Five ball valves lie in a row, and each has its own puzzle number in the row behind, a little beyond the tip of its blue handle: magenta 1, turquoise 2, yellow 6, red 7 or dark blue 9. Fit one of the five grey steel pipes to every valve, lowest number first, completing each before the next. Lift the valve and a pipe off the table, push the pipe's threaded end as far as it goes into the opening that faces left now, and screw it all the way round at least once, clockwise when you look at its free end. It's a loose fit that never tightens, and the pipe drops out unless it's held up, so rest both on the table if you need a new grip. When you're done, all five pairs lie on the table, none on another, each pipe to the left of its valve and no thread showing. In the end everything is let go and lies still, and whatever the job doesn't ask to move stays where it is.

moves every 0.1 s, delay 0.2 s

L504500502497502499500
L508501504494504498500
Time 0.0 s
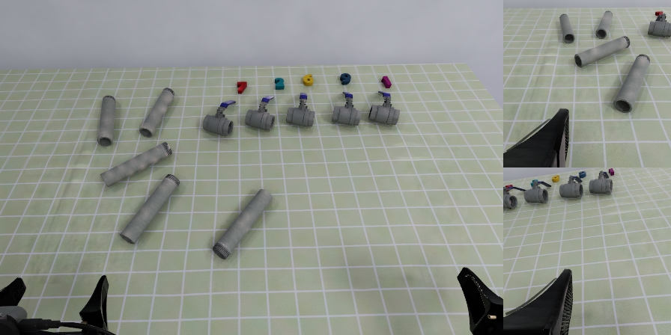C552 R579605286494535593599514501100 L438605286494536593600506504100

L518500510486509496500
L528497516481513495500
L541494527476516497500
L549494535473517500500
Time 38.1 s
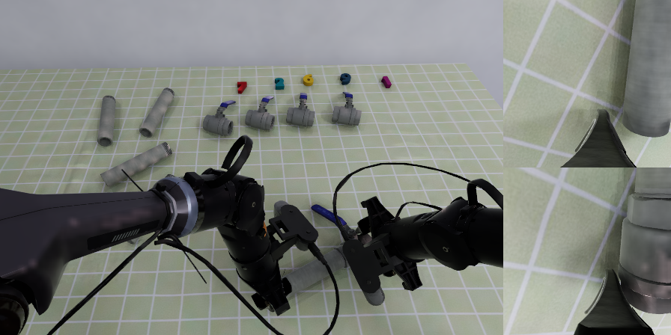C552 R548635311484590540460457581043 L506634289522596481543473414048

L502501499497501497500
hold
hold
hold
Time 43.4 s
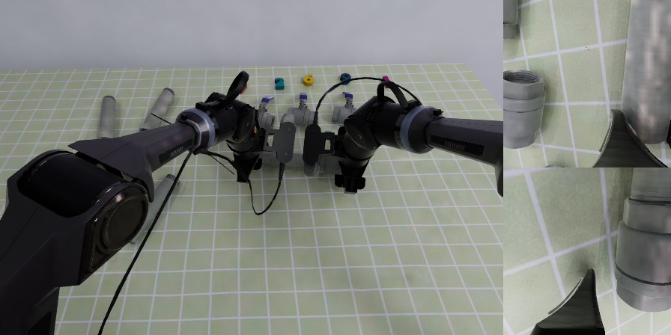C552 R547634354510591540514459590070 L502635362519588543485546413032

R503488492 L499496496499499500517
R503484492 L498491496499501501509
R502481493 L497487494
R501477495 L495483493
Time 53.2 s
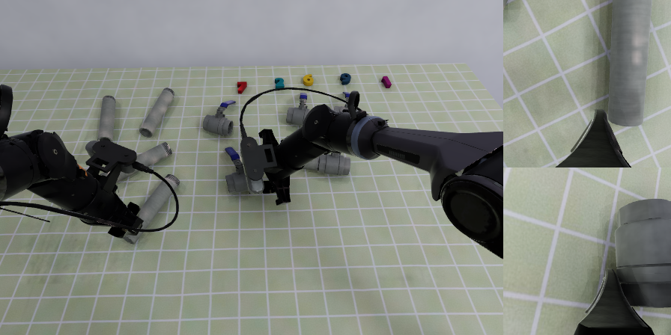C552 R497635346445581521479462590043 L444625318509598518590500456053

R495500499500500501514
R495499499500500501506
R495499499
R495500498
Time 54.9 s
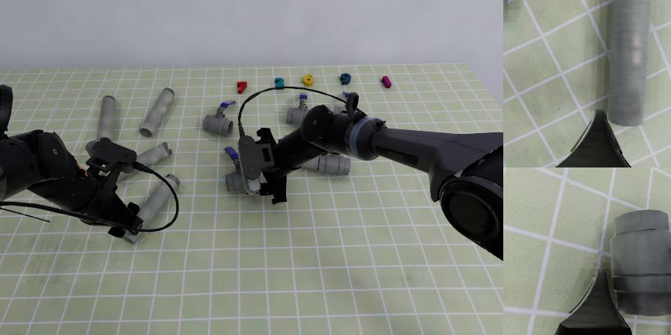C552 R496634347443579522481461590055 L444625318509598518590500456053

hold
R501500501501502496500 L501505501
R502500501501504492500 L501509502
R503500501502507484500 L502517503
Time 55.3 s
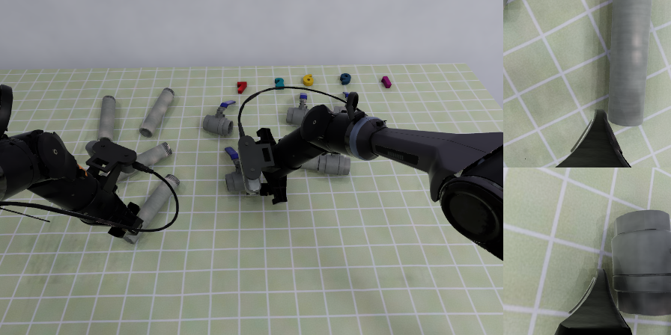C552 R496634347444580522481462590055 L444625318509598518590500456053

R504499502503509477500 L504522504
R505500502503510473500 L504523505
R507503502502511471500 L504521505
R507508501501510476500 L504516504
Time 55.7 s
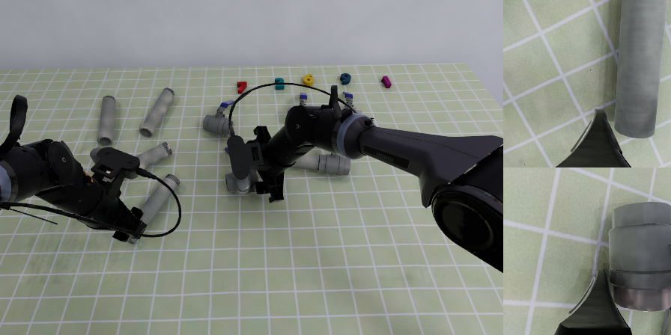C552 R497633347461588527480463591055 L444630318509598518590500457053

R508510501501508481500 L504511503
R506509501500504489500 L503506502
R503507500500502494500 L503502502
R501505500 L503501501
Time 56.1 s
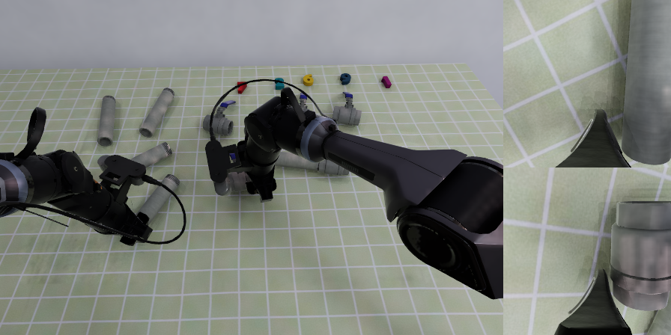C552 R498634348487594531479467592055 L444636319509598518590500457053

R500505500 L503500501
R499504499 L502500501
R499505499 L502500501
R499504499 L502500501
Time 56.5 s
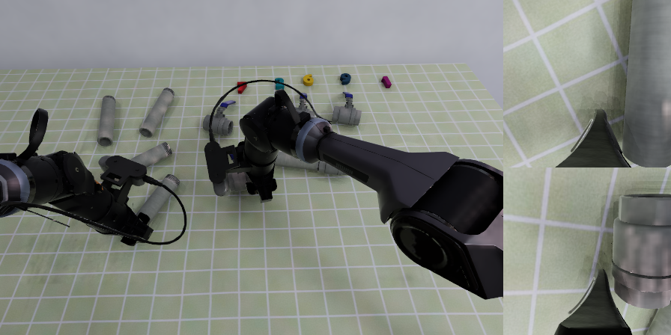C552 R499634348490594531479467592055 L444636319509598518590500457053

R499503500
R500501500
hold
hold
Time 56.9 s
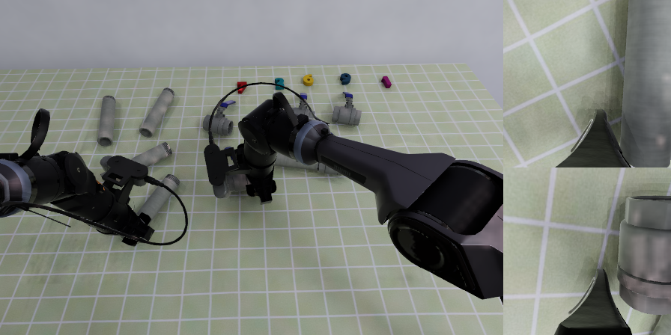C552 R499635347491595531479468592055 L445636319509598518590500457053

hold
R500499501500500501476 L500499500500500500467
R500499500500500501476 L500499500500500500467
R500493500500500500488 L500493500500500500481
R500488499500500500489 L500487500500500500490
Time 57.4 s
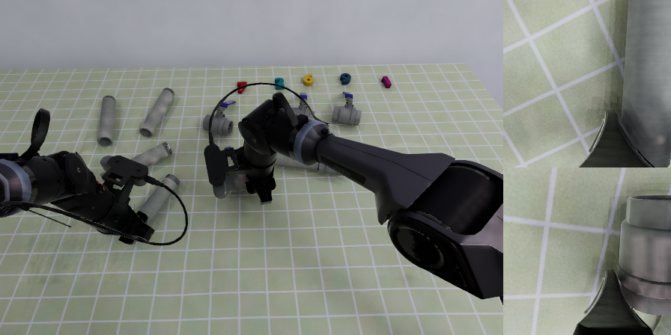C552 R499635347491595531479468592043 L445636319509598518590500457036

R503476495500499501489 L503475496499501499490
R505463492500499501489 L505463495500502498490
R517454486501497501490 L521462488499504495490
R526449482502495503490 L535466483499506492490
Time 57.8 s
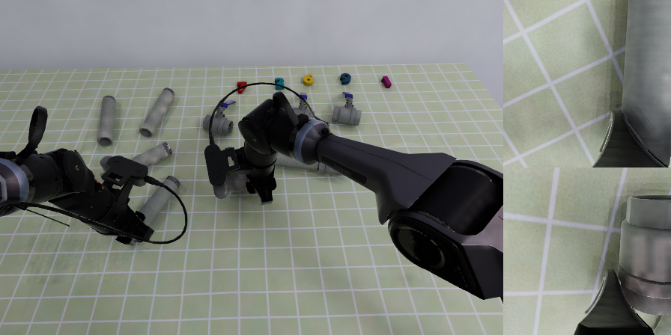C552 R500634346492595530478469593043 L446634317510598515590497456032

R541457475502493504490 L555477473495508486490
R551467471502491504490 L570484465492510481490
R561479466503491504490 L580489457489512479490
R565487462504490505490 L584490452488513478490
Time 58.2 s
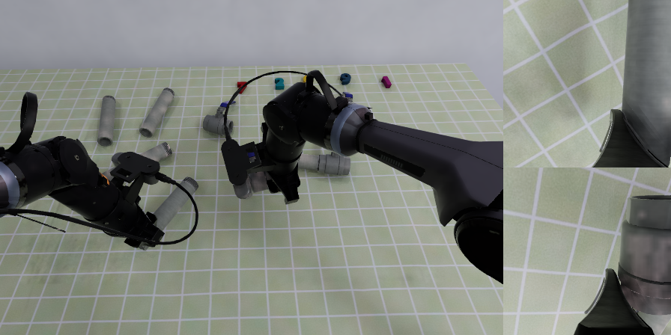C552 R511623338491596527472472592043 L458626310521597508585486450032

R565495461506491505490 L584489451487513478490
R563500461507492504490 L583490450486512478490
R554503466508494503490 L574491453486511481490
R547505470507495503490 L567492455487509484490
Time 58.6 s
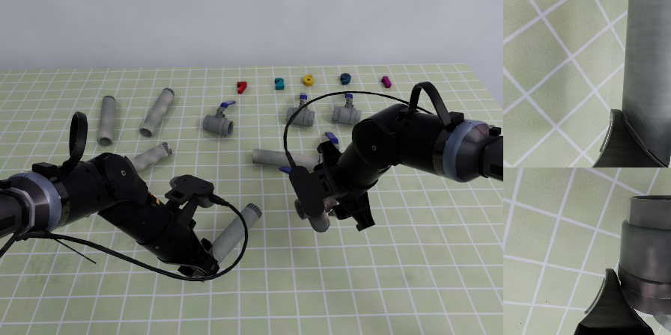C552 R534622323487596526463471588043 L485625295542590491572460443032

R528505479507497503490 L553495467490507488490
R513506485506499503490 L543498478492505491490
R499503494505500503490 L530499493497503493490
R493500499504501503490 L522498503500501495490
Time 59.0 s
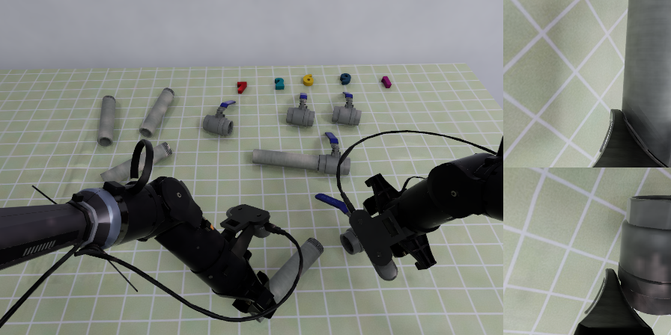C552 R550626311484595528457468585043 L505626281553581473559442444032

R492496502504501503490 L514495506502500496490
R493494503503501502490 L509492505502500496490
R496494503503501502490 L507491503502501496490
R497494504503501502490 L506491503501501496490
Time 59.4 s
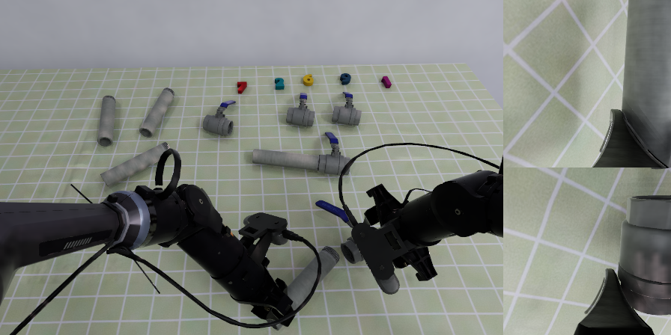C552 R549628309483594530457466584043 L510628280554579471558440445032

R497494504503501502490 L505491502501501497490
R497494504503501502490 L505490502501501497490
R498495503 L504491502501501497490
R499497502 L503493500
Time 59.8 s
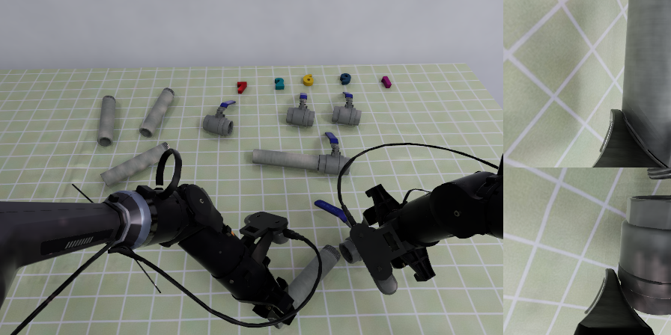C552 R549628309483594531458465584043 L511628281555579471558440445032

R499498501 L502494499
L501496499
L500498500
hold
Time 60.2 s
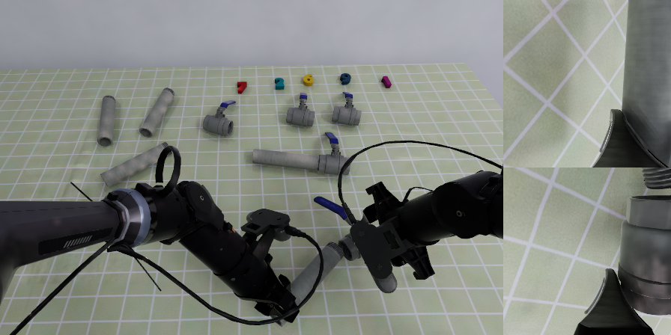C552 R549627310482593532459463583043 L512626281556578471556439444032

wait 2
L504499501
L507498503
L509498503
L508500502
L508501500
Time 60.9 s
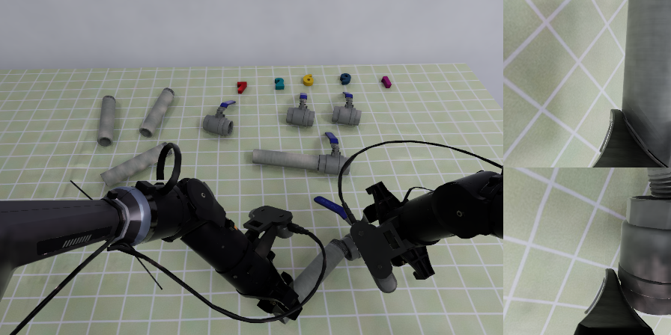C552 R549627310482593533459463583043 L513625282557577472555439444032

L508501499
L508501497
L508501496
L508502496
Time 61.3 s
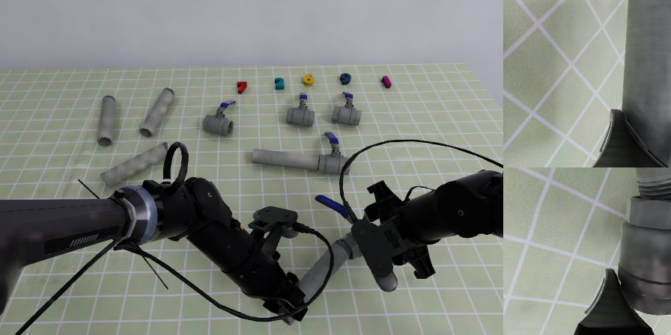C552 R549627310482593533459463583043 L515625281556577470556438445032

L508502494
L505501496501504500490
L502501498501507500490
L498500504501513499490
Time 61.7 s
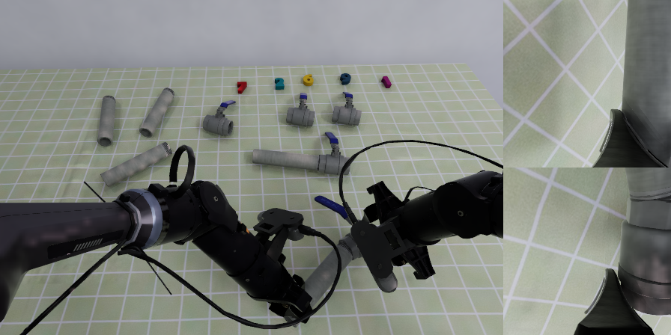C552 R549627310482593533459463583043 L517625281556578472557439445032

L494500510501519499490
L492500515501523499490
L492500517501523499490
R499499502 L495499516501519499490
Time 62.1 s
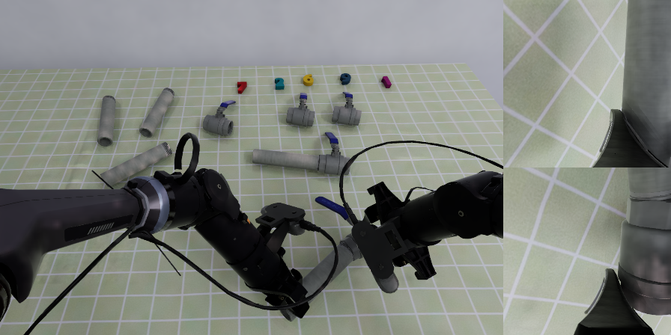C552 R549627310482593532459463583043 L515625283553577465551438440032

R498499502 L497499516501515498490
R498499501 L500500510502510498490
R498499501 L503500505502505498490
R498499501 L504500502502502498490
